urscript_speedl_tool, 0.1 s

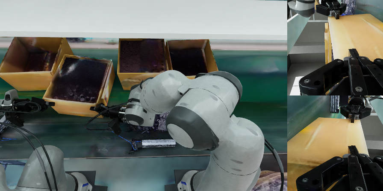R -248 808 376, -96 17 23, -17 -98 5, 0. L -469 807 400, 98 10 14, -10 99 -2, 0. Camera 942, 3 87 50, 100 -3 0

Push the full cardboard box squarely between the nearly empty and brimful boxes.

speedl(in_tool([-0.028, 0.026, -0.015, 0.04, -0.02, -0.02]), a=5) # right
rq_move(254) # right
speedl(in_tool([-0.025, -0.030, -0.002, 0.00, 0.00, 0.00]), a=5) # left
rq_move(255) # left
